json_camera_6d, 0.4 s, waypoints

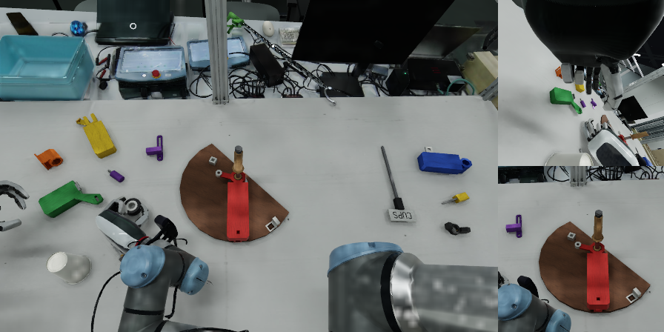R -364 128 851, 1 -25 97, -100 -8 -1, 51, tips -29 103 195, -29 169 195, -52 159 185, -19 106 114, -62 116 85. L -554 103 654, 96 -15 22, 26 70 -66, 61, tips -66 -92 182, -64 -171 185, -84 -159 173, -37 -102 119, -79 -117 77. Camera 844, 5 -50 -86
{"right": {"position": [-0.364, 0.128, 0.851], "rotation": [-0.083, 0.964, 0.252, -0.996, -0.084, -0.009], "gripper": 0.051, "thumb": [-0.029, 0.103, 0.195], "index": [-0.029, 0.169, 0.195], "middle": [-0.052, 0.159, 0.185], "ring": [-0.019, 0.106, 0.114], "little": [-0.062, 0.116, 0.085]}, "left": {"position": [-0.554, 0.103, 0.654], "rotation": [0.057, -0.696, -0.715, 0.258, 0.702, -0.663], "gripper": 0.061, "thumb": [-0.066, -0.092, 0.182], "index": [-0.064, -0.171, 0.185], "middle": [-0.084, -0.159, 0.173], "ring": [-0.037, -0.102, 0.119], "little": [-0.079, -0.117, 0.077]}}

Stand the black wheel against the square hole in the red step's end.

{"right": {"position": [-0.363, 0.122, 0.841], "rotation": [-0.086, 0.965, 0.247, -0.996, -0.086, -0.011], "gripper": 0.001, "thumb": [-0.029, 0.103, 0.195], "index": [-0.029, 0.169, 0.195], "middle": [-0.052, 0.159, 0.185], "ring": [-0.019, 0.106, 0.114], "little": [-0.062, 0.116, 0.085]}, "left": {"position": [-0.554, 0.103, 0.654], "rotation": [0.057, -0.696, -0.715, 0.258, 0.703, -0.663], "gripper": 0.060, "thumb": [-0.065, -0.091, 0.183], "index": [-0.064, -0.173, 0.185], "middle": [-0.084, -0.159, 0.173], "ring": [-0.037, -0.102, 0.119], "little": [-0.079, -0.117, 0.077]}}
